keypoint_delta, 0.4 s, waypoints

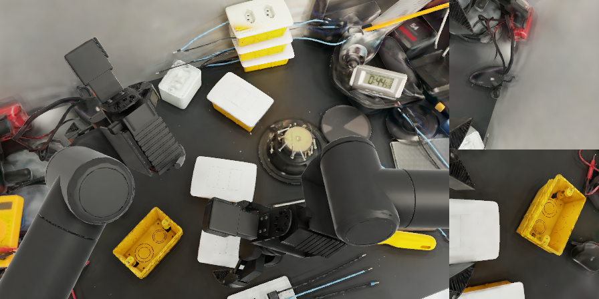R -5 824 177, -49 87 8, 16 0 99, 94. L -205 678 373, -45 71 54, 77 0 64, 105. Camera 865, 0 92 40, 100 0 0

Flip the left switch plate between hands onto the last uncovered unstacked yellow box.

R500495501501500494503501503 L499500499499499499506501505
